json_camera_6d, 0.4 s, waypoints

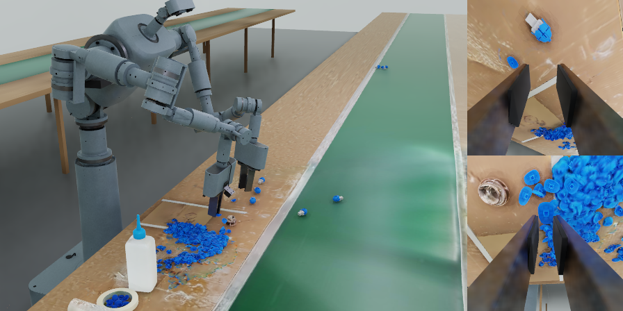R -66 187 1774, -16 90 41, -43 31 -85, 15. L 44 116 1971, -14 96 24, 58 28 -77, 30. Camera 865, 0 -94 -34
{"right": {"position": [-0.066, 0.187, 1.774], "rotation": [0.888, 0.310, -0.339, -0.432, 0.314, -0.846], "gripper": 0.015}, "left": {"position": [0.044, 0.116, 1.971], "rotation": [0.804, -0.035, 0.593, 0.578, 0.279, -0.767], "gripper": 0.030}}

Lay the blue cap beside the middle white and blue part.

{"right": {"position": [-0.012, 0.169, 1.858], "rotation": [0.982, -0.183, 0.048, 0.119, 0.401, -0.908], "gripper": 0.012}, "left": {"position": [0.044, 0.116, 1.971], "rotation": [0.804, -0.035, 0.593, 0.578, 0.279, -0.767], "gripper": 0.030}}
